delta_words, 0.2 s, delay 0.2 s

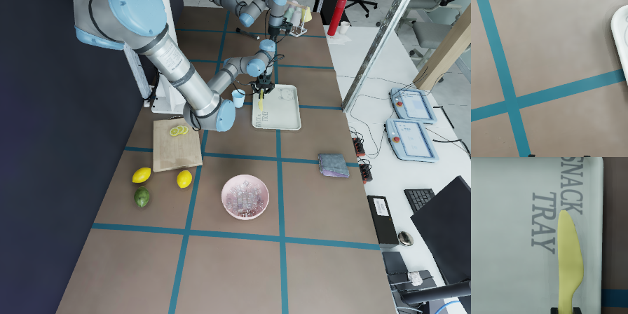R 160 951 1089, 0 100 0, -100 0 7, 18. L 232 853 1401, 1 100 4, -37 4 -93, 50. Camera 1013, 1 82 57, 100 -1 0

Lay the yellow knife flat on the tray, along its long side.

R left 1 up 1 away 3 tipaway 0 close 18 L right 0 tipaway 0 open 1
